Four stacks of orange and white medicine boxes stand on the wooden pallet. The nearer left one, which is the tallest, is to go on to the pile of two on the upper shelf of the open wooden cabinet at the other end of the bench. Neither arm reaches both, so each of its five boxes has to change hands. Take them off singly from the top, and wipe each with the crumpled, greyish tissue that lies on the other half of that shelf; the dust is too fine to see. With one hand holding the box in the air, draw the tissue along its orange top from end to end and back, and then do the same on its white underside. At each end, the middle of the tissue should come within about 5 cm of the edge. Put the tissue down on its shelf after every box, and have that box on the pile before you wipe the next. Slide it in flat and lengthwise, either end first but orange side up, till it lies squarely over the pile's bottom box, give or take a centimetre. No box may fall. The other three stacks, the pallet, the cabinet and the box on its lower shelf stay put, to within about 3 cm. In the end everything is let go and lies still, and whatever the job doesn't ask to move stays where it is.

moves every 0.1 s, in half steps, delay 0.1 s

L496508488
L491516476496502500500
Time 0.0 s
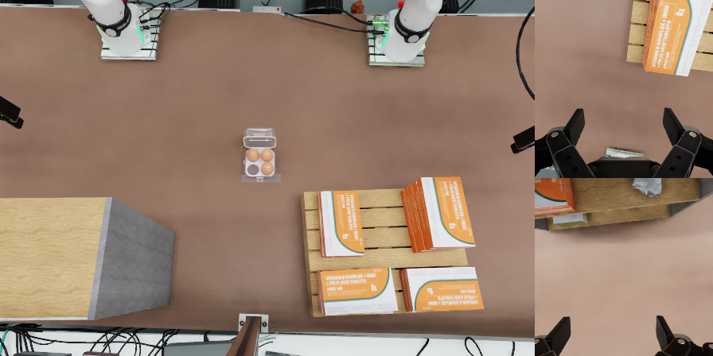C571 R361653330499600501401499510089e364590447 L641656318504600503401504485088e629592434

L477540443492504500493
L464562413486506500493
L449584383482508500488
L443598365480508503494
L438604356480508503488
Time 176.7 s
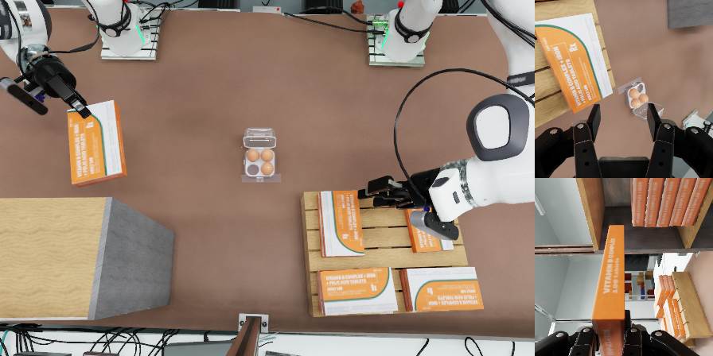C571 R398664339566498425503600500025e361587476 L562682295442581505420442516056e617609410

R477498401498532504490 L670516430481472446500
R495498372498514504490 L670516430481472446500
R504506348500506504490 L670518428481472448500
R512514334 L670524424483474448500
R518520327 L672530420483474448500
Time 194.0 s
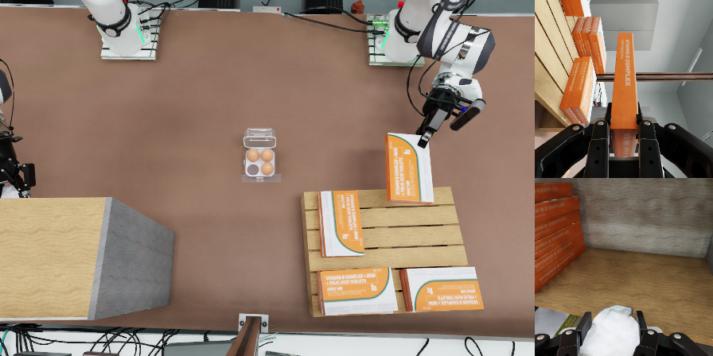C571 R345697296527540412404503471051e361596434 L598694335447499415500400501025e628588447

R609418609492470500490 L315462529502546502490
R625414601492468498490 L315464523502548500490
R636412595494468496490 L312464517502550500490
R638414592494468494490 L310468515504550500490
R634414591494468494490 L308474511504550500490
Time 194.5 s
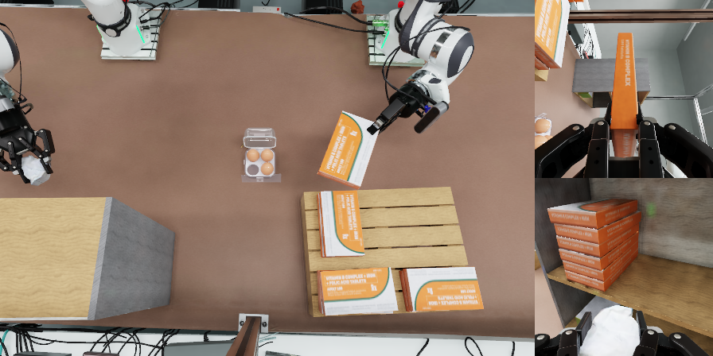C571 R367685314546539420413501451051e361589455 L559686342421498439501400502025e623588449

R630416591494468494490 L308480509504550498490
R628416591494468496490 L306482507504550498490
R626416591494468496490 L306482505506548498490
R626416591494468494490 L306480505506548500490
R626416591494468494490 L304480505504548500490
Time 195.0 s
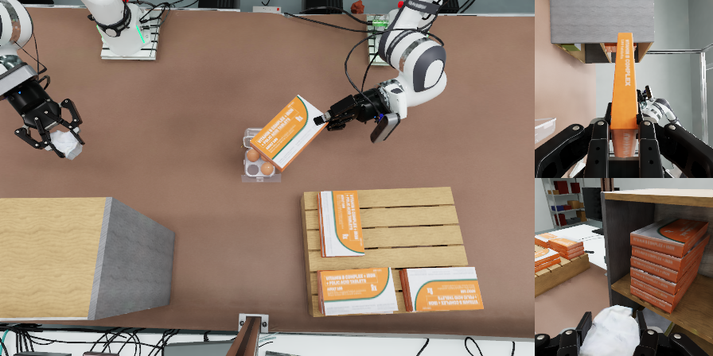C571 R388675326561538430424501434051e362587469 L527682346406499466501400502025e619591440

R624418591496468494490 L304478503504550498490
R624418591496468494490 L302480501504550498490
R622418591496470494490 L300478499504548498490
R622420589496470494490 L298476499502548500490
R612446581496474494490 L306478499502544500490
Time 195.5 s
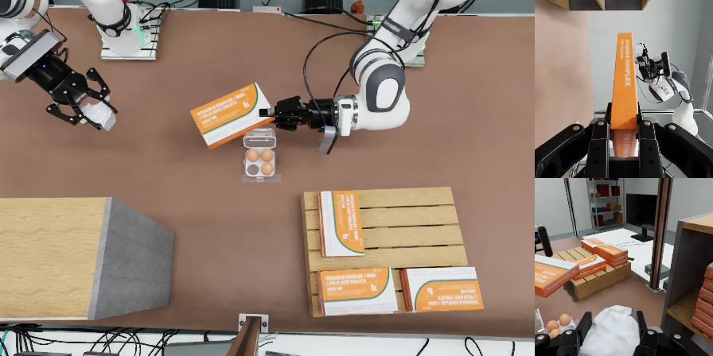C571 R415662341576537447442501418051e361587482 L489678351400499503501400501025e611601423

R604472571496478494490 L316478497502542500490
R577506554496486494490 L354482492502530500490
R559526538498492494490 L388482489502520500490
R541532523496498492490 L430484488502510500490
R532538509494500494490 L458482491
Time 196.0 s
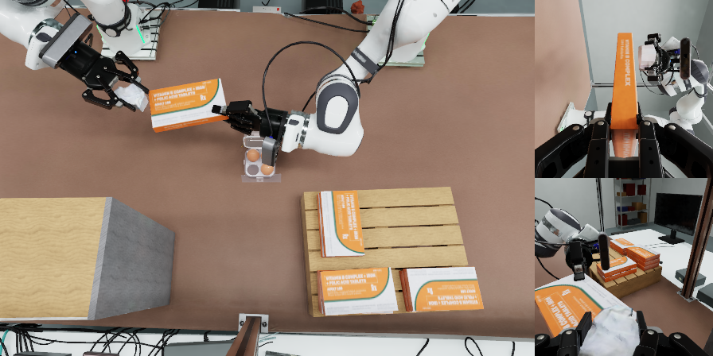C571 R429664351581537456451502413051e361588485 L467677352403499523501400500025e602613411

R526534499494502494490 L474480495
R524528495494502494490 L482476498
R518512492494504494490 L482476502
R514502494494502496490 L482472504
R512498494494502496490 L484472504
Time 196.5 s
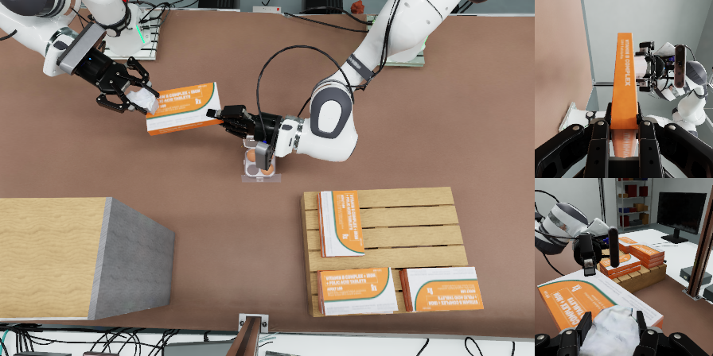C571 R432670352582536456452502412051e362587482 L464678350403501524499400500025e600616409

R512498496 L490472504
R512498496 L496476504
R512500498 L500480504
R510504500 L502484504
R506506500 L502486504
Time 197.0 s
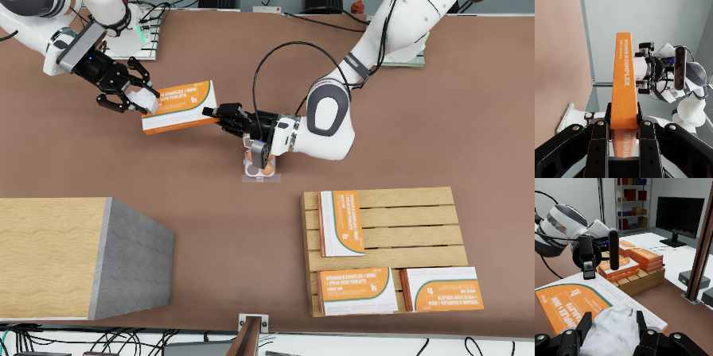C571 R433669352583533454451501413051e362587482 L462676350403501524499400500026e599616409

R502510500 L502488504
R498510498 L504492504
R496510498 L504494504
R496510498 L504494504
R496508498 L502496502
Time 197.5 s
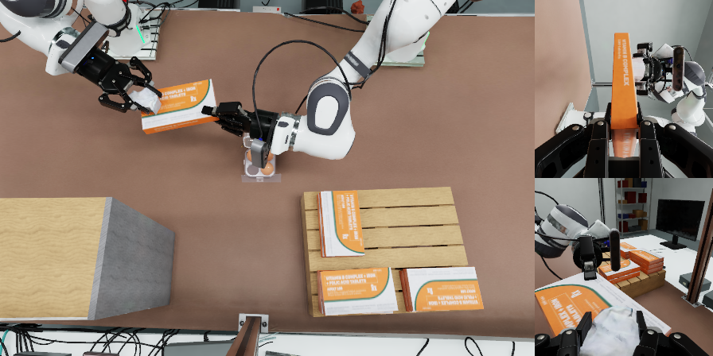C571 R434669352583533454451501413050e361587482 L462675350403500525500400500026e599616409

R496508498 L502496502
R496508498 L502496502
R496508498 L502496502
R494508498
R494508498
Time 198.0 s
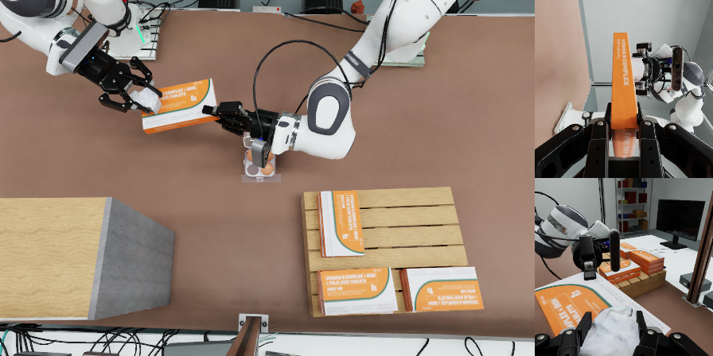C571 R434669352583533454452501413050e361587481 L463675351403500524500400499026e599616410

R494508498
R492508498
R516508504
R538508511
R583510524502502504490
R619514537
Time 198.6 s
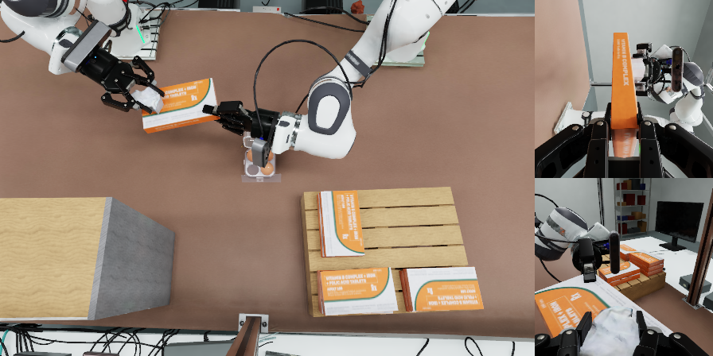C571 R438668352582531453450501413050e362587481 L463675351403499525500400499026e599615410

R647518546502500506490 L498498496
R655524550502500506490 L498498492
R633528539504500506490 L498500492
R607528527504500506490 L498500492
R564526512506500504490 L498500492
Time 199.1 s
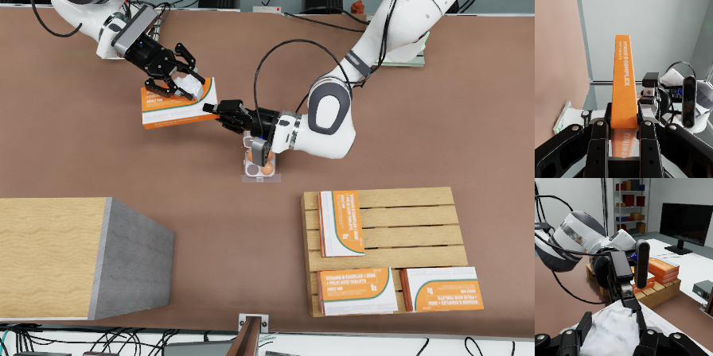C571 R464667361582532451449500414050e365587480 L463675352403499525501400500027e599615410

R534524501506500504490 L498500492
R496522492 L498500494
R472520489 L496500496
R431522480 L494500496
R395522471 L496500498
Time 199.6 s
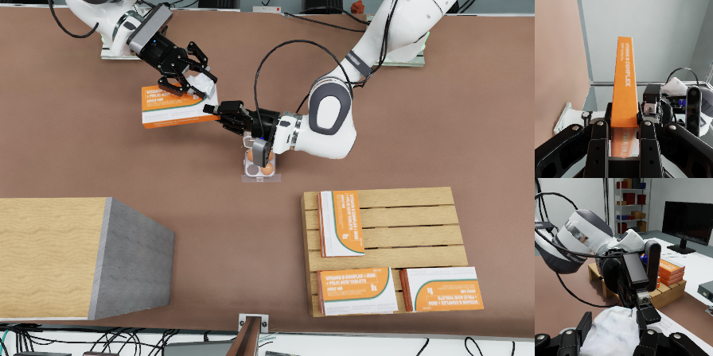C571 R466667361582532452449499414050e367587478 L463674350403499524501400500026e599615410

R359526466506502502490
R331530462506504502490 L502504508
R317534465506506504490 L504502510
R317534471506506506490 L504502510
R343532482506506506490 L506500508
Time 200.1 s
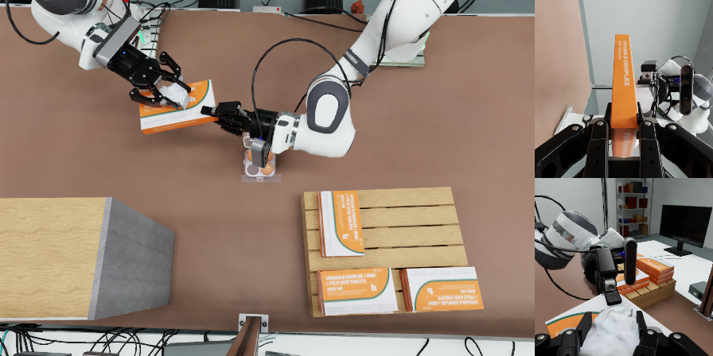C571 R449667353583530453451500413050e364587479 L462675350403500522500400500026e599615410

R370530491506504508490 L506500506
R408504500506502508490 L508500504
R432478506506502508490 L508500502
R444422501506502508490 L508502500
R448370495504504508490 L506506498
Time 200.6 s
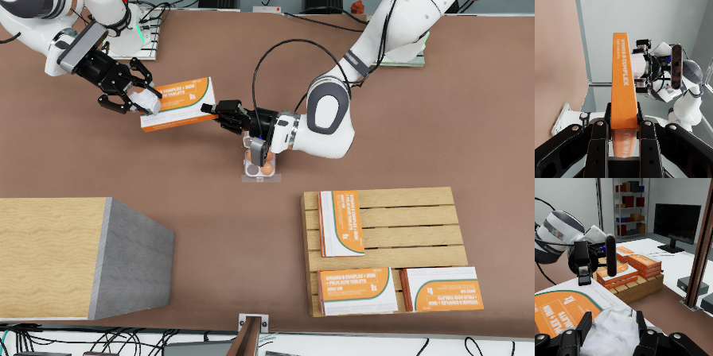C571 R434666350583532454451502413050e361588482 L462673351403497525503400499027e599616410

R450358489502506506490 L504514494498498494490
R458356489500506502490 L500528494498496490490
R470394501498500500490 L496538498541496477490
R476432507 L496540500547498475490
R480460513500496498490 L496536502579498468490
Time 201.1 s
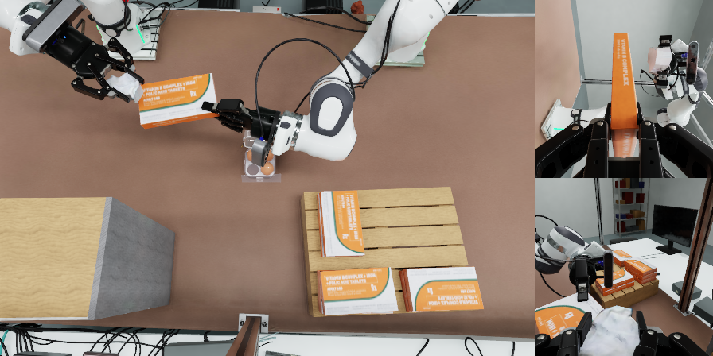C571 R431649348582534454450500413050e360589489 L463670350403495526502401489026e600615409

R480470513 L496530500565498474490
R485470522502486498490 L496530500585500470490
R487472534502476500490 L498528500601500465490
R493472548502462500490 L498528500621500461490
R495470552502454500490 L498528498629500459490
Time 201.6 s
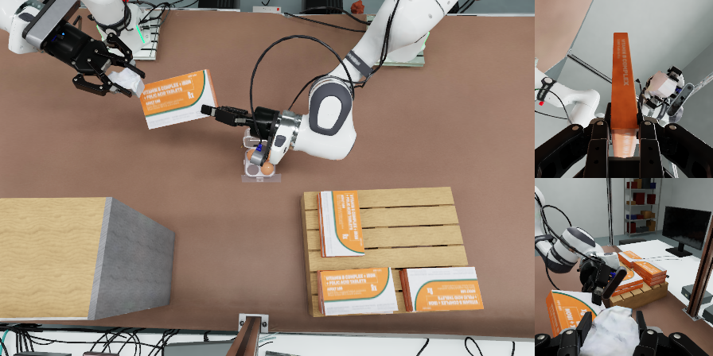C571 R432648353587534464461501408050e359589488 L463671351403497526484429431026e600615409

R497472554502448500490 L498526498631500459490
R499476550500446500490 L500528496633500459490
R497482542500452502490 L500528496633498459490
R497486534500456504490 L500528496633498459490
R495488524500468504490 L498528496633498461490
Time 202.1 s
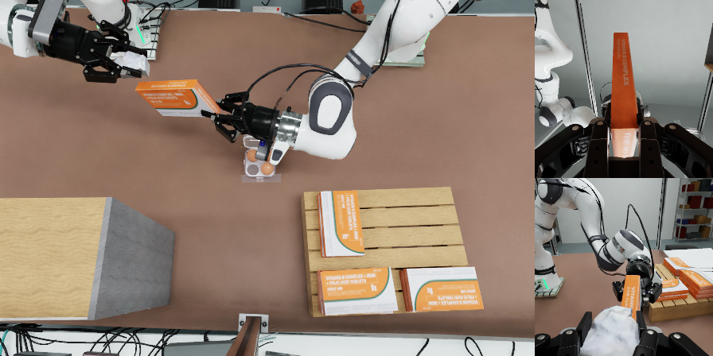C571 R435646363594532491490501401050e358588484 L463671351403497526474505404026e600615409

R492486516500476504490 L498530498633500461490
R490510506498484506490 L498530498635500461490
R488534500498490506490 L498532496635500461490
R492586490500494504490 L498532496637500458490
R488572492 L498534496601498467490
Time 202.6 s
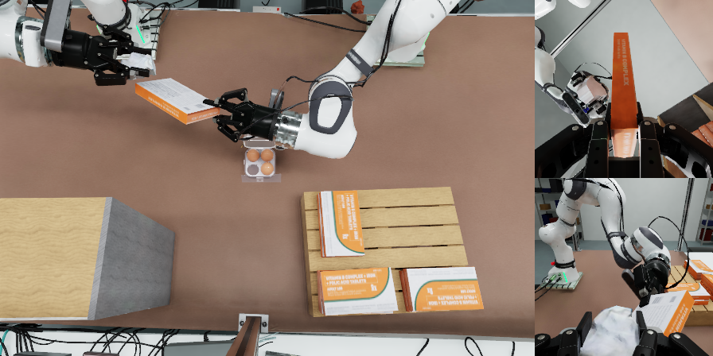C571 R437652365595532503503500400050e360587475 L463670351403497526485588455026e601615409

R492606484 L498534496603498467490
R492568484 L498534496575498476490
R496558482 L498532496550498483490
R496552482 L496524496522498491490
R494534486 L494514498510498498490
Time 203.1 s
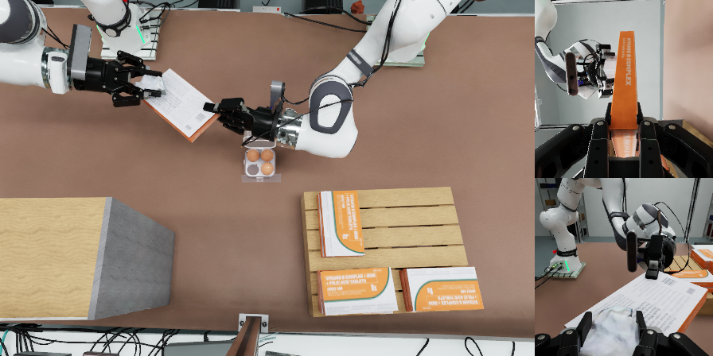C571 R438668364594533505505501400050e362587465 L464674351403500525500600498026e601615409

R490522488 L490504500
R490512490 L488498502
R488504492500504504490 L488492502
R501508480 L488490500
R515512468 L490490500
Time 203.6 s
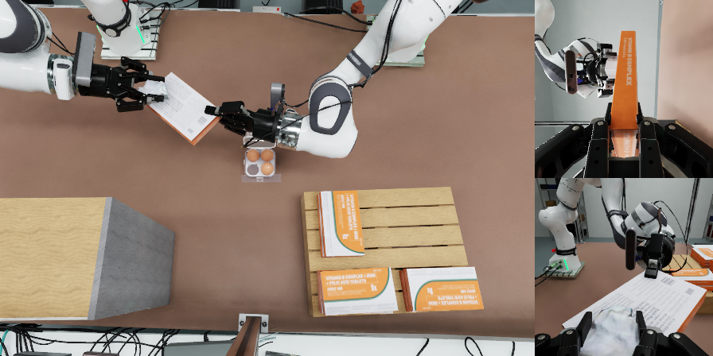C571 R438671363595532505505501400050e363587462 L464676351403501524501600500026e601616408

R541514443 L492490498
R562516422 L492490498
R578520408 L494490498
R586522402 L496492500
R585520398502502506490 L496492502
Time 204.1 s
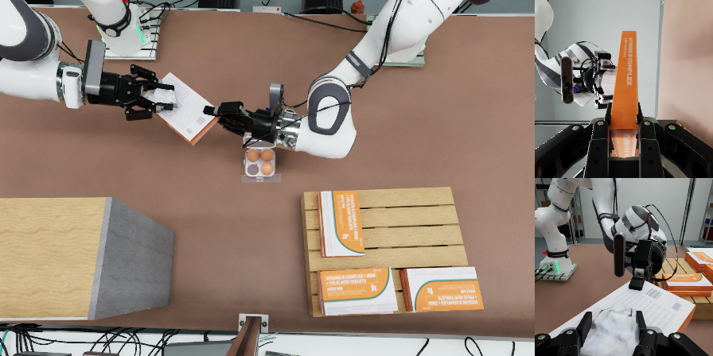C571 R446670355595531503504500400050e366588456 L463676350403500524501600500026e601616408

R585518398504502506490 L496490502
R572514408504502506490 L496488504
R560512418504502506490 L498488504
R536512441502504506490 L498490504
R519512457502504506490 L500492504
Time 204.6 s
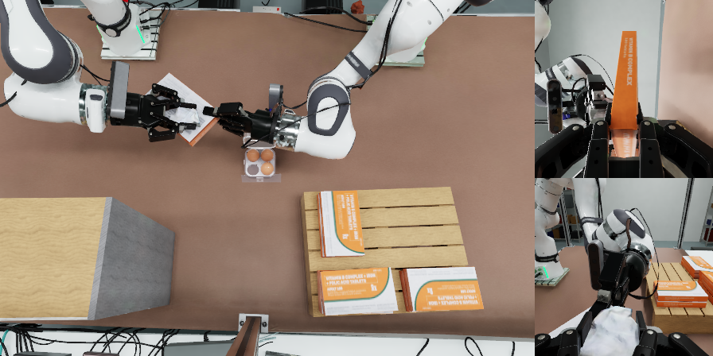C571 R461668342595531505505500400050e373592444 L463675350403500524500600501026e601617408

R492510484502504506490 L500494504
R472508503502506506490 L500496504
R443508531502506506490 L502498504
R416508560504504506490 L502498504
R388510583502504506490
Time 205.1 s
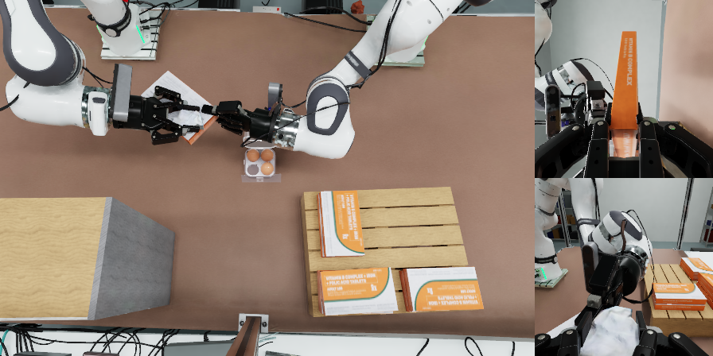C571 R461667342595531505505500400050e373592444 L462674351403499525499600501026e601617408

R367516601502504506490 L510504490
R357522614500502508490 L517506478
R359528628500498508490 L519508473498494498490
R381530619500496508490 L517506476
R405532606502496508490 L514506484
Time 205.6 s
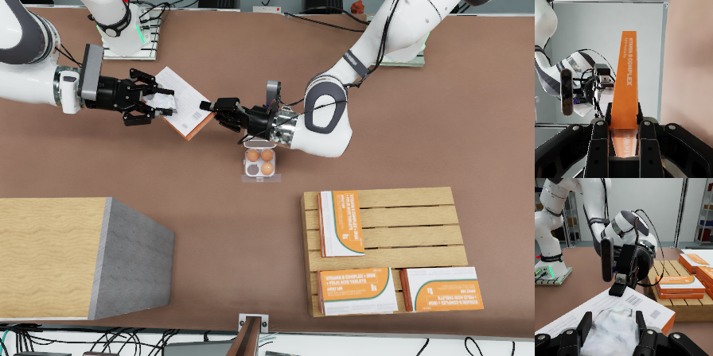C571 R443667353595530501501500400050e366588456 L461674352403498526499600501026e600617408

R434506580502496508490 L506504492
R458478559502494508490
R469476543500494508490 L498502506
R475480535502496506490 L498506506
R477488531504496506490 L498514508
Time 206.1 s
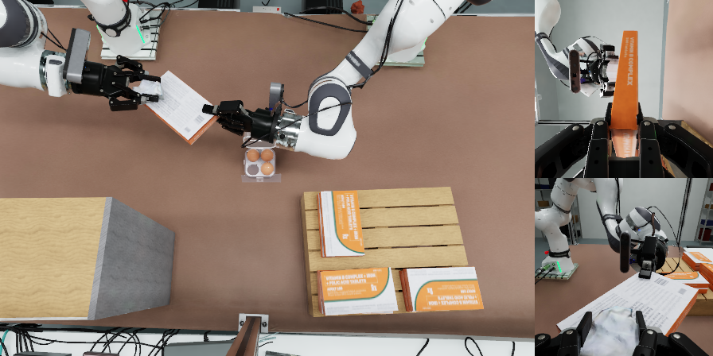C571 R436667361595531501501499400050e362587465 L463672350403498524498600500026e601616408

R477492531506496506490 L498518508
R477494529506496506490 L498520508
R477492527506498506490 L498518508
R481488523 L498514506
R486486516 L498512504
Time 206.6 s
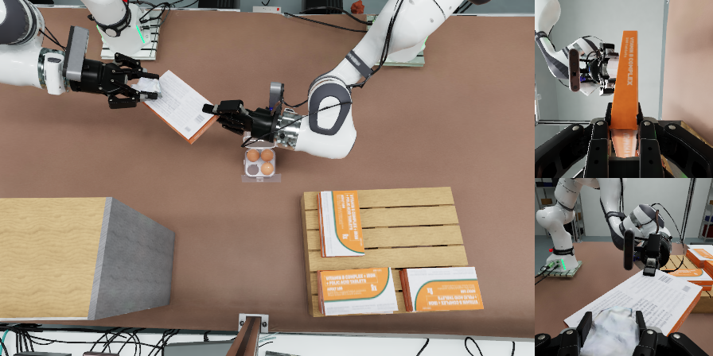C571 R434668364594534503503501400050e362587467 L463673350403498524498600500026e601616408

R494486510 L498512504
R500488504 L498512504
R504492498 L498512504
R506496496 L498510502
R504500494 L498510500
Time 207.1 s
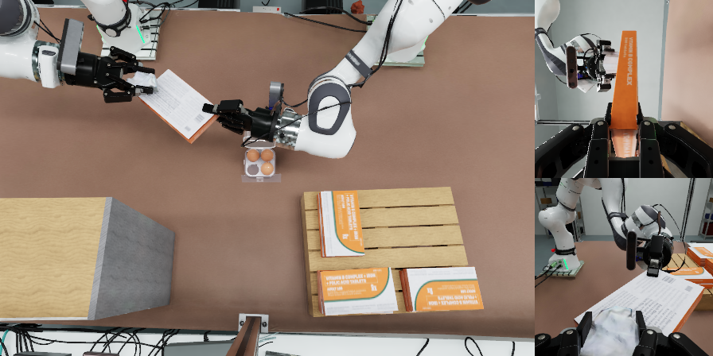C571 R433666366594534503503501400050e361587470 L463673351403498524498600501026e601616408

R502500494 L500508498
R502500492 L500506498
R502500492
R502500492
R502500492
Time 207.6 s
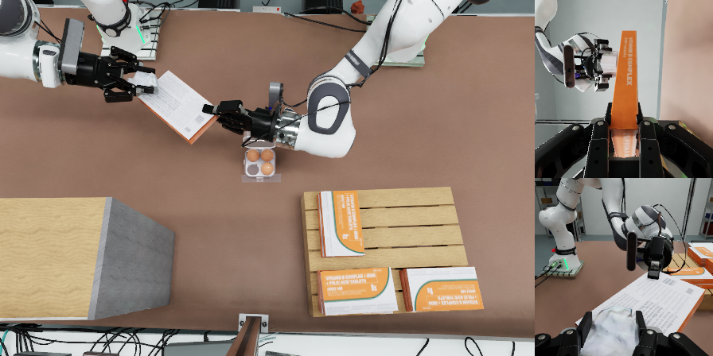C571 R433665366594534503503501400049e361587470 L463674350403499524499600501026e601616408

R502500492
R502500494
R502502494
R502502494
R502504496
R502502496
hold
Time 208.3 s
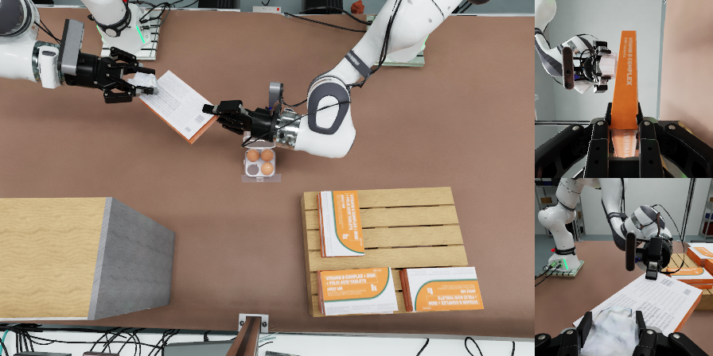C571 R433666365594534503503501400049e361587469 L463675351403499524499600500026e601616408

hold
hold
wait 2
R494484496
R488470492
R453454467500510498490
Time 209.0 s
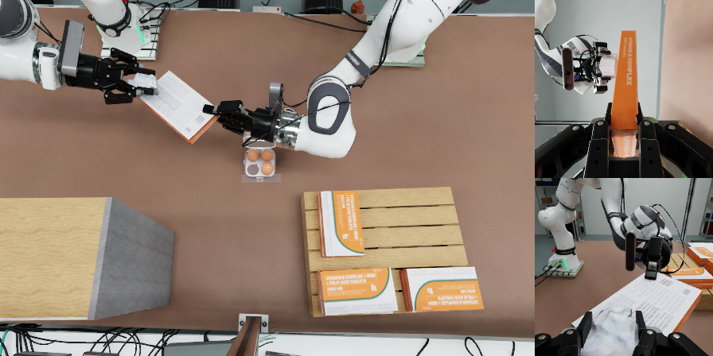C571 R433665365594534503503501400049e361587469 L463675351403500524500600500026e601616408

R421444448500518500490
R380476427500536502490
R356510416500550502490
R346544412502560504490 L498498500478500505490
R348562412502566502490 L498498500458500511490
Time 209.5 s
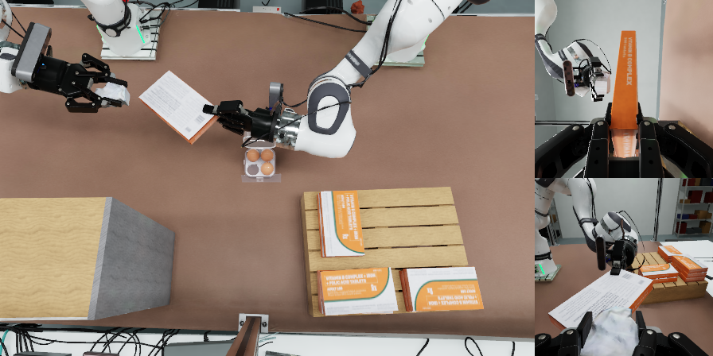C571 R413661349592534482480501402049e360587469 L463675351403500524499600499026e601616408

R352570412502568502490 L498500500422500520490
R354574412500566502490 L500502500397500527490
R352578410500566504490 L500502500381500531490
R350580406500564504490 L500500500373500533490
R348582406500564506490 L500498502371500533490
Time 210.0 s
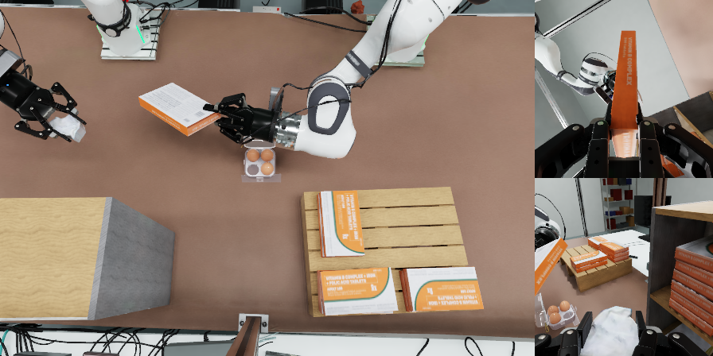C571 R387671332578534447443504418049e359587467 L463675350403500524488585449025e601616408

R345582404500564506490 L498498502371502533490
R345582400500564508490 L500496502371502535490
R343580396500564508490 L500496502371502535490
R351578390502562510490 L500496504369502535490
R359576384504558510490 L502496504369502535490
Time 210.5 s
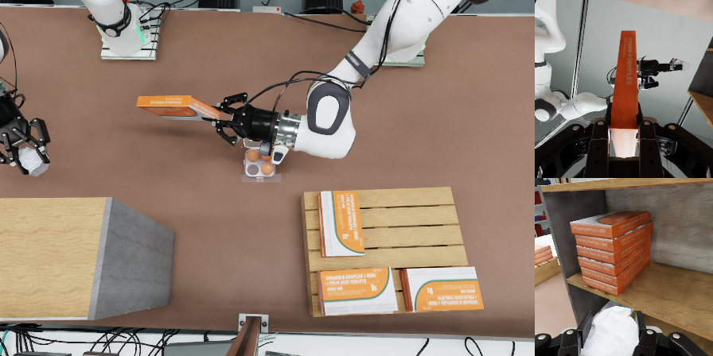C571 R359684314548534419413505451049e360589454 L462675350403501524477516404025e601616408

R397564373504546510490 L502496504369502535490
R430552364504534510490 L502494504371502535490
R464540359504522510490 L502494504371502535490
R486534356504516510490 L502494506371502535490
R498532360504514508490 L502494506369502535490
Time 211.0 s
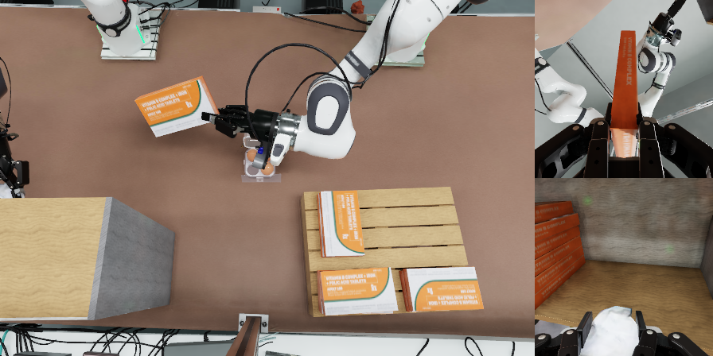C571 R343693288524535410403504475049e362598431 L462675350403501523483429432025e600616408

R499532364504514506490 L502492506369502535490
R497538394504512506490 L502492506387502531490
R496544424504508506490 L504492506405502526490
R493536458504506506490 L504488506438504518490
R492522482504506506490 L504484506464506511490
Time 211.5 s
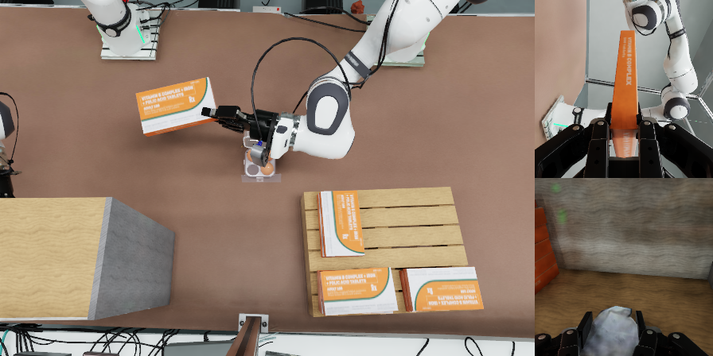C571 R344699269520535409402503480049e364608417 L462675350403500524498400491026e600616408

R492506494504506506490 L506474508480512507490
R492502502504504506490 L506464508488516504490
R496504504504504506530 L508452510490522502490
R496504506504504504530 L506442510496528500490
R496488512502502504535 L506436508498530500490
